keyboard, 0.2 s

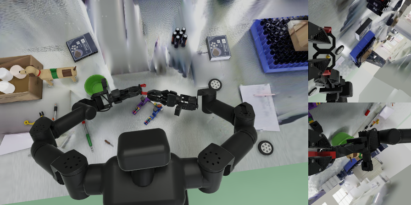R -33 1043 375, -97 8 23, 10 -73 67, 16. L -98 1066 407, 94 7 33, 30 -62 -72, 31. Camera 1224, -1 96 30, 100 1 0

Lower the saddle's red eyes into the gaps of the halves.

R> d1 w1 x16 L> d2 w1 x4
